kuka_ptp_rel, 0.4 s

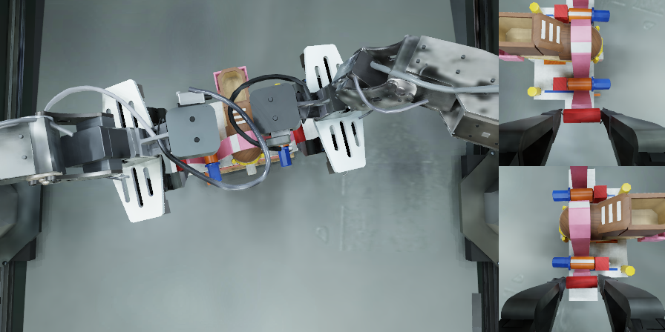R joints -24 0 16 16 56 -41, 116 -71 165, -10 36 -93, 98 21 -2, 38. L joints 12 -9 20 1 57 -3, 75 97 191, 8 -35 -93, -97 -23 0, 39. Camera 24 -4 714, 7 0 -100, 0 -100 -1

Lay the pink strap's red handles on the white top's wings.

R: PTP_REL {A1 -0.63, A2 -1.45, A3 -0.05, A4 -0.04, A5 1.74, A6 -0.16}
R: GRIP(24.7)
L: PTP_REL {A1 -0.07, A2 1.51, A3 2.06, A4 0.26, A5 -2.77, A6 0.27}
L: GRIP(24.6)
